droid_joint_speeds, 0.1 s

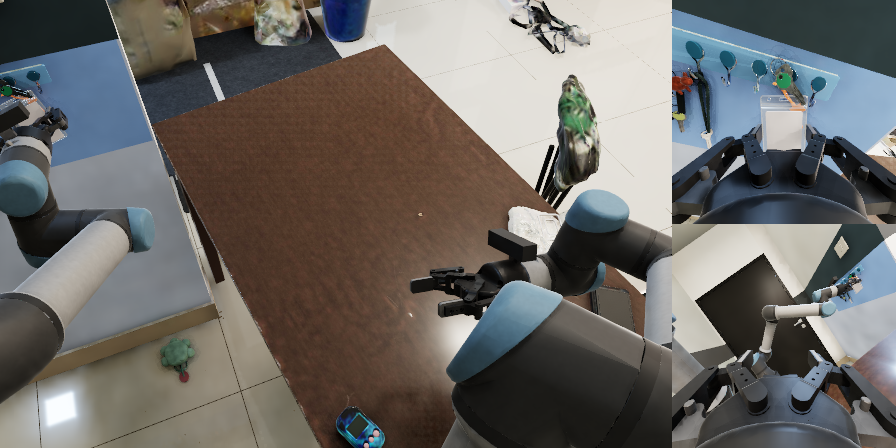R joints -214 -48 76 -16 -50 -153, 517 -244 250, -25 95 16, 77 30 -56, 85. L joints -179 -39 70 -193 -71 -22, 916 473 256, 89 33 -30, 41 -88 25, 64. Camera 103 -97 967, 61 -1 -79, -2 -100 0

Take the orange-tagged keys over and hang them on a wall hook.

[0.00, 0.00, 0.00, 0.00, 0.00, 0.00, 0.00, 0.00, 0.02, 0.00, -0.02, 0.00, 0.00, 0.72]
